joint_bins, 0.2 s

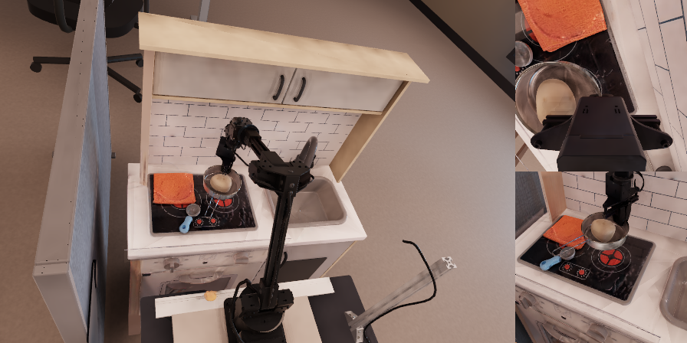R joints 2 29 -4 0 65 -70, 380 11 82, 1 1 -100, 94 -34 0, 6. Camera -207 237 764, 61 -33 -72, -20 -94 27

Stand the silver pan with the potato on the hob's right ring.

125 137 130 127 117 108 0
